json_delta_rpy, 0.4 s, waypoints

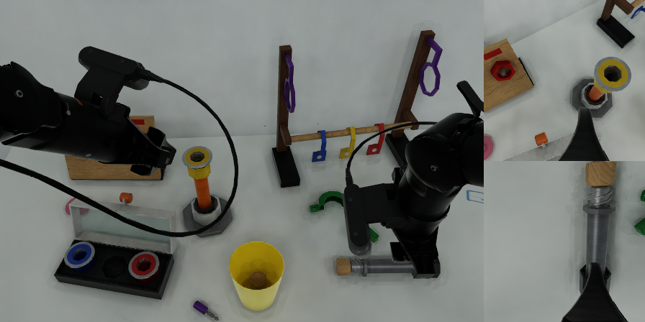R 330 -171 82, 20 -5 -98, 98 -4 20, 46. L 396 162 218, 56 -35 -76, -53 -85 0, 50. Camera 10 33 579, 70 2 -71, -1 -100 -4

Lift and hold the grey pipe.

{"right": {"position": {"x": -9.7, "y": -11.3, "z": -1.9}, "rotation": {"roll": -0.9, "pitch": 5.3, "yaw": 0.9}, "grip": 0.47}}
